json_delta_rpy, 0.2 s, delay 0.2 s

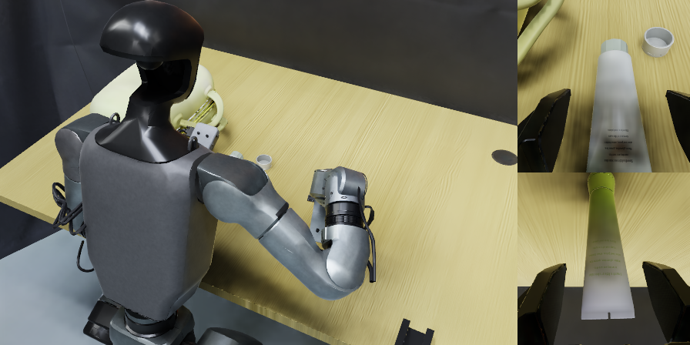R 255 -209 100, 62 12 -78, -17 99 1, 53. L 268 75 70, 87 3 -50, 3 -100 -1, 67. Camera -469 -449 818, 66 37 -65, 49 -87 0

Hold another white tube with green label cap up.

{"right": {"position": {"x": 2.2, "y": -0.3, "z": -5.1}, "rotation": {"roll": -0.2, "pitch": 0.0, "yaw": 0.1}, "grip": 0.66}, "left": {"grip": 0.84}}
